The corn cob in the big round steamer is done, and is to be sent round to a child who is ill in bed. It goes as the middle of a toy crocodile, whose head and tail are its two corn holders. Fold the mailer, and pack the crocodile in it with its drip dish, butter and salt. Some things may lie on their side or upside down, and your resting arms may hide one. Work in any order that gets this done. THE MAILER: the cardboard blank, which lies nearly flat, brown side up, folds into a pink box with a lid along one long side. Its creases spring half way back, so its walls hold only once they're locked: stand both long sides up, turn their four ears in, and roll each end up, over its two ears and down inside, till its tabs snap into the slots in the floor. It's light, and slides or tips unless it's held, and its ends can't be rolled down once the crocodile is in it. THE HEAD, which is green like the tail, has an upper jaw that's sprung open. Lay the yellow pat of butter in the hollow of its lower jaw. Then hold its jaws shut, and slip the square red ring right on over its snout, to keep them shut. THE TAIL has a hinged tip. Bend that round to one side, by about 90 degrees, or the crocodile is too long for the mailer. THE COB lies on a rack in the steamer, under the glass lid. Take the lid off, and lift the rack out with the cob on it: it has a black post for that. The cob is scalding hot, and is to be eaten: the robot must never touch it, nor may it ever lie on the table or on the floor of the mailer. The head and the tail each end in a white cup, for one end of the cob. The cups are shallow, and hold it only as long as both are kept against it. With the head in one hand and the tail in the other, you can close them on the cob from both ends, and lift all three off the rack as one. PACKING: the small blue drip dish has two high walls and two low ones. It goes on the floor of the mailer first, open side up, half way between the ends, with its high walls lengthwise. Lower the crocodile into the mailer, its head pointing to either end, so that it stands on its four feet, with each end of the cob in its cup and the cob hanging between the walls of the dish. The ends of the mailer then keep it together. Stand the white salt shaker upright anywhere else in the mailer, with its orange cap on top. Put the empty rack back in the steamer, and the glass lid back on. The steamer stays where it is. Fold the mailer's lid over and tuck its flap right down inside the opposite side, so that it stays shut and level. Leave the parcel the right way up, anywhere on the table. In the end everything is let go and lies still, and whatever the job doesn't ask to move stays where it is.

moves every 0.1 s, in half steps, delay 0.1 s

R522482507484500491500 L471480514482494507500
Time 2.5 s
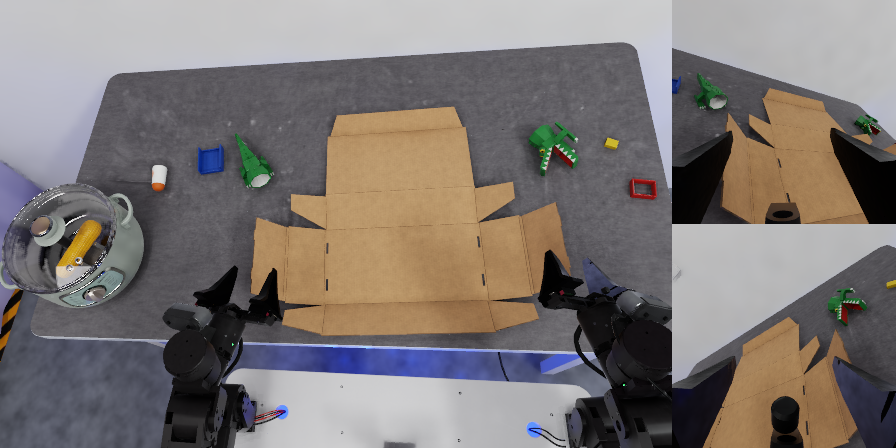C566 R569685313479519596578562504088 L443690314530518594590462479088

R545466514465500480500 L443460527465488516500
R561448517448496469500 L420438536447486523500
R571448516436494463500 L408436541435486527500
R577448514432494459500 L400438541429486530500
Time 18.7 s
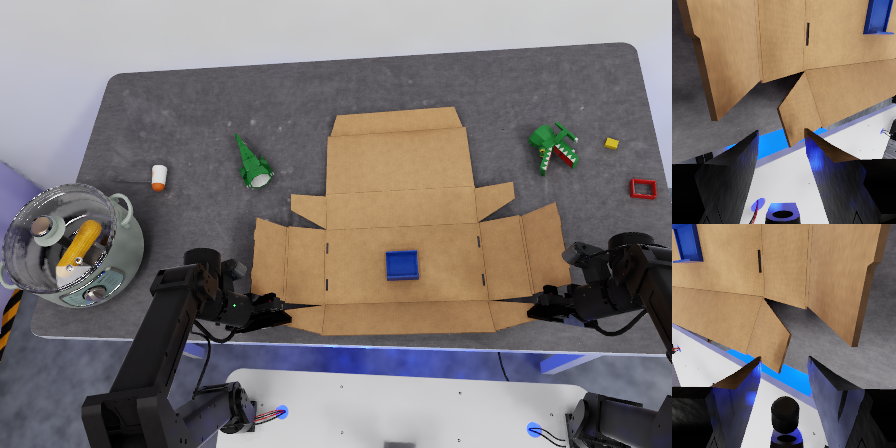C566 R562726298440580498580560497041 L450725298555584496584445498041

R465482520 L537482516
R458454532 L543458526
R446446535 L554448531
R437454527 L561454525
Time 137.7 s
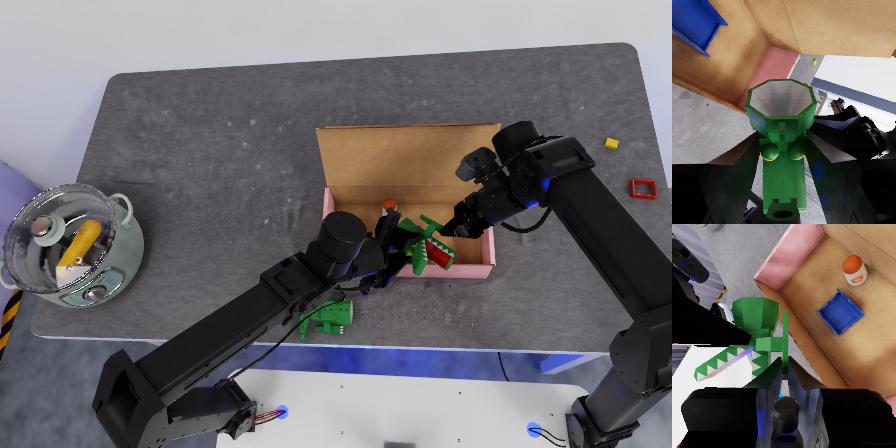C566 R520693328430570489552561559005 L512691323576556535539419545038

L500500500500500500462
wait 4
R500500500500500500520
R500500500500500500520
R500502500500500498514
R502506502
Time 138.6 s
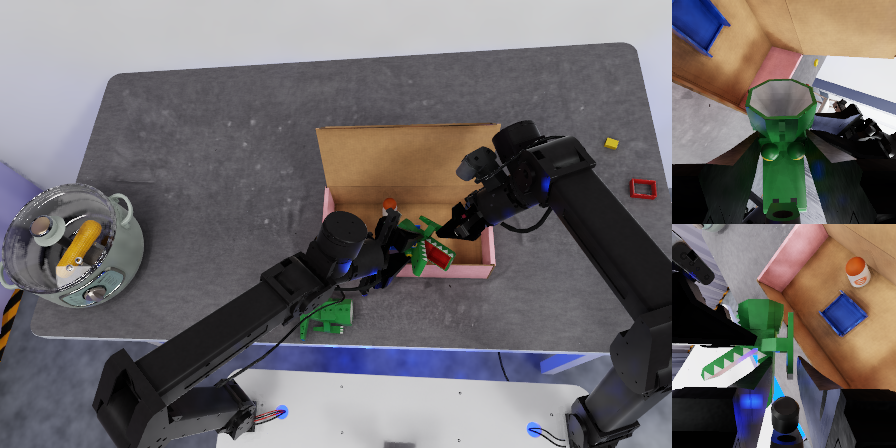C566 R519692328429569488551562559022 L512692323575556535539420545038

R504506502 L500496500
R504506502
R504506502
R502508502
R504508502
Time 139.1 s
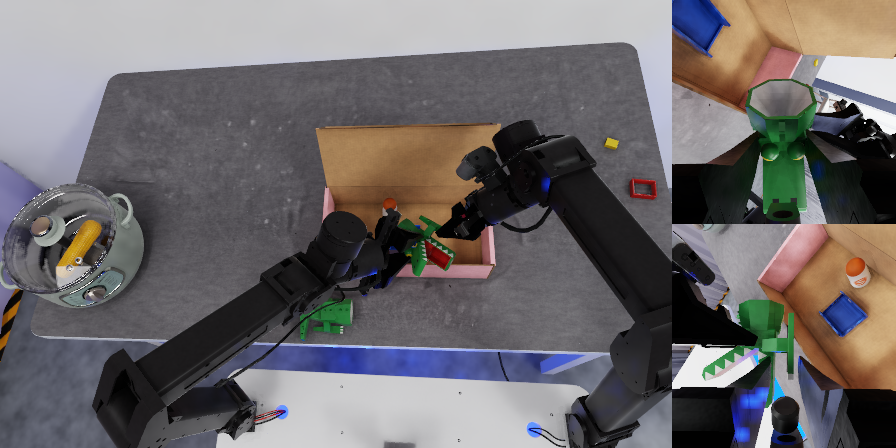C566 R519692328429569489551562559024 L512692323575556535539420545038

R528484507500502496500
R555460509502504494500
R590486533503522484500
R609526552503536474500
R622552570504546466500
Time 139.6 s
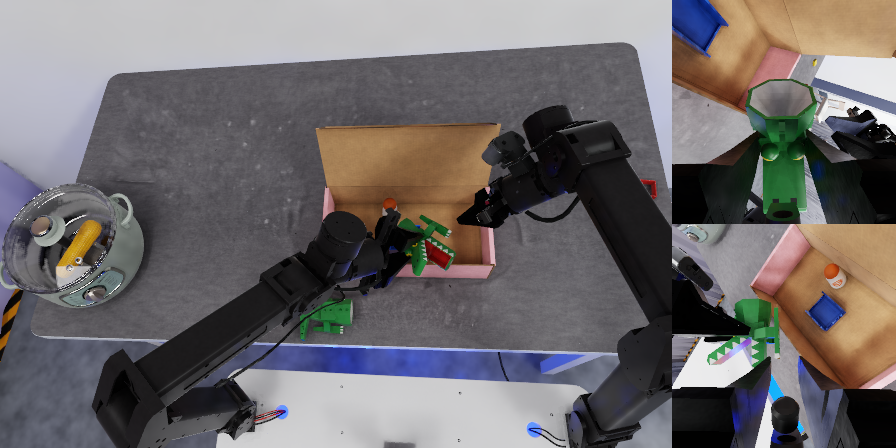C566 R534688334432573499562558553024 L512691323575556535539420545038

R622558576504548466500
R622558578504548466500
R622558580504550468500
R622560580504550468500
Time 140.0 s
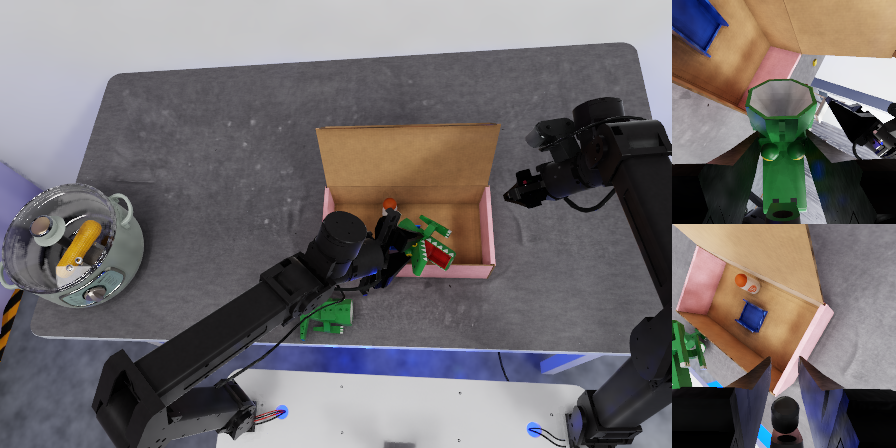C566 R557697348450584520585543531024 L512691323575556535539420545038

R624558580504550468500
R624558580504548470500
R626556580506548470500
R626554580506548470500
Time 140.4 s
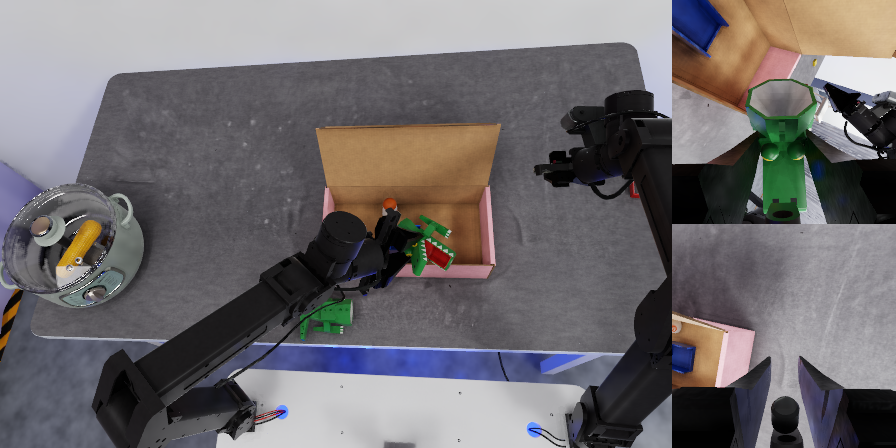C566 R581707362473590534596527504024 L512692323575556535539420545038

R628554580507548472500
R626552578509544474500
R624550574509544474500
R610544566507538476500
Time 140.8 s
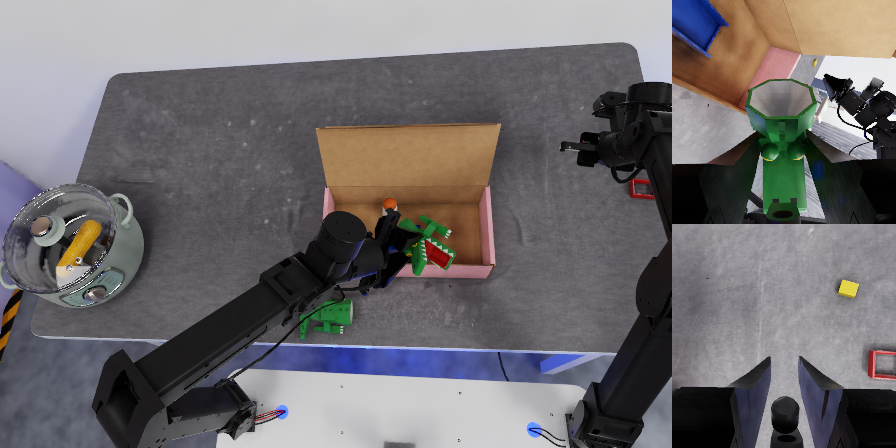C566 R604716376497590543597513479024 L512692323575556535539420545038

R599540559507534478500
R578540546505526482500
R562542537505522484500
R535530522501514490500
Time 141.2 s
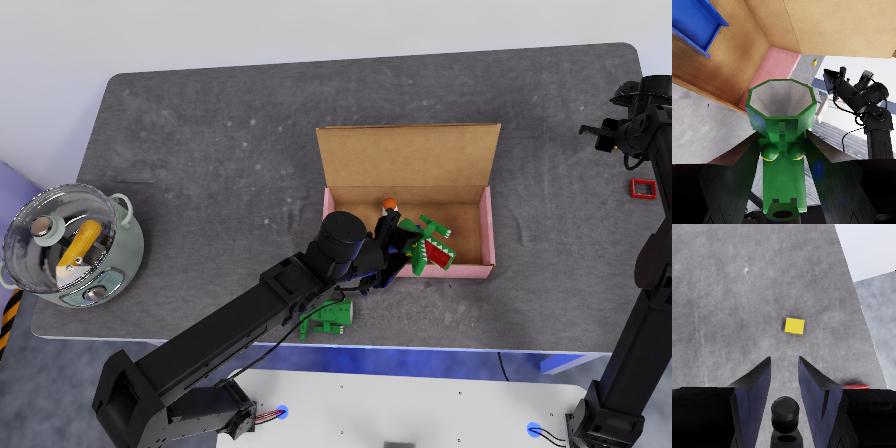C566 R617722385511588545593507465024 L512692323575556535539420545038

R518516509500508492500
R512506503500504494500
R512508501500504494500
R512506501500504494500
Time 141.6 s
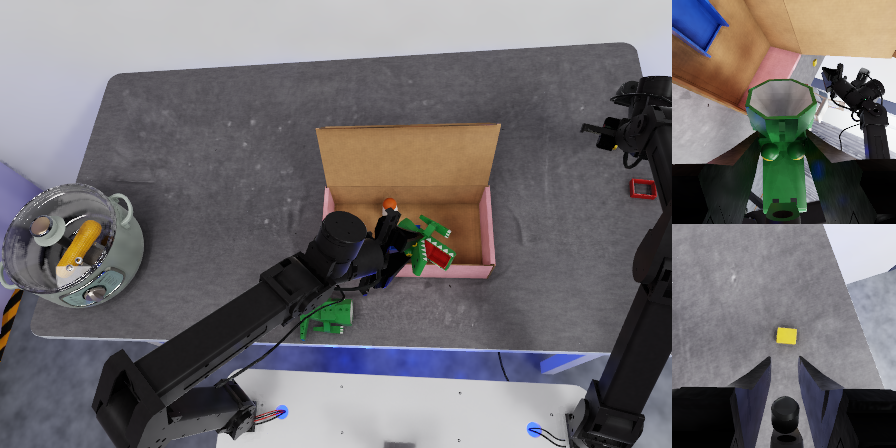C566 R619724387513588546592506462024 L512692323575556535539420545038

R510508499498504494500
R510508499498504494500
R510508499498504494500
R510508499498504494500
R510508499498504494500
R510508497498504496500
R506508500
